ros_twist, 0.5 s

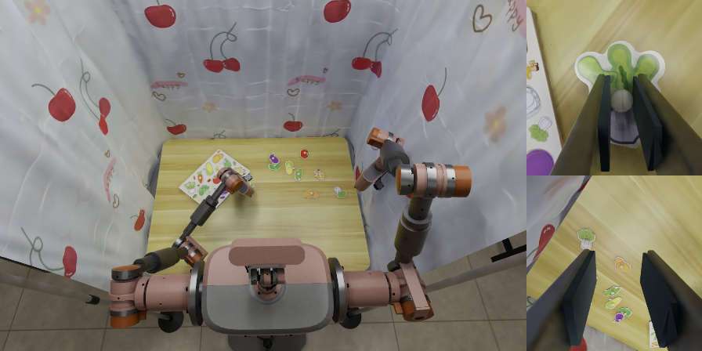R 397 -376 329, 5 8 -100, -66 75 3, 27. L 531 78 68, 25 -29 -93, -77 -64 -1, 13. Camera -122 6 1382, 48 0 -88, -2 -100 -1

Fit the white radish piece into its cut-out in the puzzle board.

right_twist: {linear: {x: 0.000, y: 0.000, z: 0.000}, angular: {x: 0.00, y: 0.00, z: 0.00}}
right_gripper: {position: 0.027}
left_twist: {linear: {x: 0.057, y: 0.124, z: 0.001}, angular: {x: -0.01, y: 0.01, z: 0.56}}
left_gripper: {position: 0.009}
